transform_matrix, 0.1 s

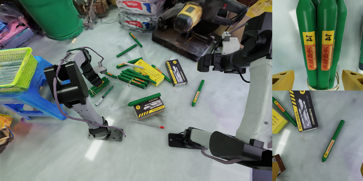R 273 -268 310, 49 2 -87, 1 -100 -1, 94. L 308 347 69, -3 -1 -100, -62 -78 3, 56. Camera -69 10 712, 46 9 -89, 9 -99 -5
right matrix: 0.872 0.015 0.489 0.273 0.007 -1.000 0.017 -0.268 0.489 -0.011 -0.872 0.310; gripper: 0.094
left matrix: 0.784 -0.620 -0.034 0.308 -0.621 -0.784 -0.007 0.347 -0.022 0.027 -0.999 0.069; gripper: 0.056

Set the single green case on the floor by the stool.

right matrix: 0.872 0.014 0.489 0.273 0.007 -1.000 0.016 -0.268 0.490 -0.011 -0.872 0.310
left matrix: 0.737 -0.675 -0.016 0.304 -0.676 -0.737 0.004 0.324 -0.014 0.008 -1.000 0.119; gripper: 0.055
